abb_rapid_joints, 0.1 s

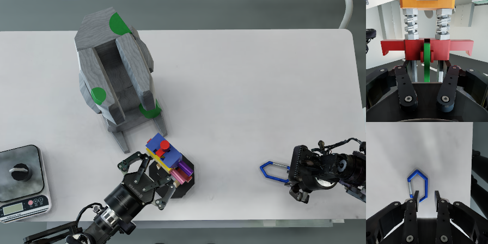R joints 71 -41 -33 78 -122 10 23, 307 -274 65, 6 25 -97, -97 23 0, 32. L joints -10 37 -22 -115 -30 -20 -24, 315 54 278, 74 -67 -3, 67 74 0, 55. Camera 141 18 1183, 28 1 -96, 2 -100 0
T_ROB_R: MoveAbsJ [71.0,-41.5,-32.8,78.1,-122.1,9.5,23.3], vmax, fine, tool0;
T_ROB_R: g_MoveTo 32.1;
T_ROB_L: MoveAbsJ [-10.0,37.1,-22.1,-114.7,-29.5,-19.8,-23.7], vmax, fine, tool0;
T_ROB_L: g_MoveTo 54.6;

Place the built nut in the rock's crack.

T_ROB_R: g_MoveTo 33.0;
T_ROB_L: MoveAbsJ [-14.6,45.3,-25.2,-120.7,-39.1,-20.6,-16.4], vmax, fine, tool0;
T_ROB_L: g_MoveTo 12.7;
